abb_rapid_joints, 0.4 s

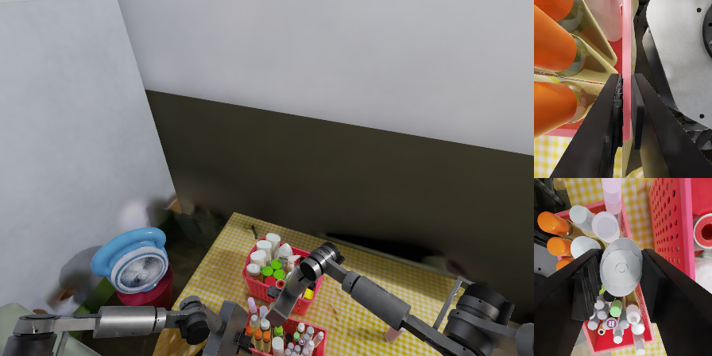R joints 136 -103 -110 -46 23 67 -17, 437 -36 165, 13 23 -96, 85 -53 -1, 31. L joints 54 101 -21 -44 -53 32 49, 360 55 77, -2 -42 -91, -94 30 -12, 7. Base. Camera 82 -1 972, 78 -1 -63, -1 -100 0
T_ROB_R: MoveAbsJ [135.7,-103.0,-110.0,-45.7,22.8,66.6,-17.2], vmax, fine, tool0;
T_ROB_R: g_MoveTo 31.3;
T_ROB_L: MoveAbsJ [53.8,100.7,-20.9,-44.2,-53.2,32.3,49.2], vmax, fine, tool0;
T_ROB_L: g_MoveTo 6.6;
Set_base [0.0,0.0,0.0];

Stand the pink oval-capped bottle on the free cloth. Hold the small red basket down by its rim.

T_ROB_R: MoveAbsJ [136.7,-99.9,-109.4,-63.5,24.1,84.2,-11.6], vmax, fine, tool0;
T_ROB_R: g_MoveTo 23.2;
T_ROB_L: MoveAbsJ [53.8,100.6,-20.8,-44.4,-52.8,32.1,49.2], vmax, fine, tool0;
T_ROB_L: g_MoveTo 0.5;
